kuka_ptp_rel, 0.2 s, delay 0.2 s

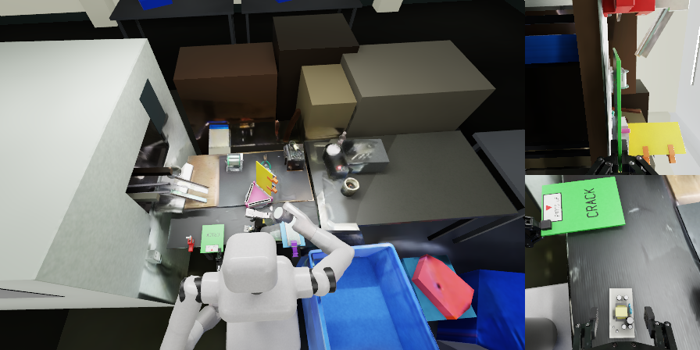R joints 32 36 -53 -108 16 46 42, 350 20 68, 10 66 -74, 99 -15 0, 57. L joints 48 24 24 -100 -112 -27 -50, 242 208 12, 100 1 0, 0 -1 100, 4. Camera -110 -30 1330, 53 -2 -85, -6 -100 -2

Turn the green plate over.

R: GRIP(58.4)
L: PTP_REL {A1 -0.12, A2 -0.38, A3 0.00, A4 0.28, A5 -0.17, A6 0.00, A7 -0.20}
L: GRIP(29.9)
